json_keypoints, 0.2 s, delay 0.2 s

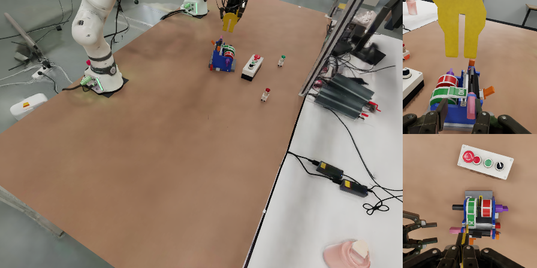R 508 -6 327, -11 13 -99, 30 -94 -16, 5. L 416 90 204, 20 -84 -50, -95 -30 13, 40. Camera 859 -1163 863, -24 55 -80, 88 47 6
{"right": {"points": [521.6, -21.5, 445.0, 504.4, 5.5, 328.7, 511.8, -17.5, 324.8]}, "left": {"points": [392.4, 190.7, 264.2, 387.4, 80.6, 207.8, 444.6, 98.5, 200.2]}}

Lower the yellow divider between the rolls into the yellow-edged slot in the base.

{"right": {"points": [531.2, 0.8, 394.5, 525.0, 12.5, 274.9, 531.3, -6.6, 274.3]}, "left": {"points": [414.3, 198.1, 219.6, 413.7, 91.7, 156.5, 470.8, 109.8, 153.9]}}
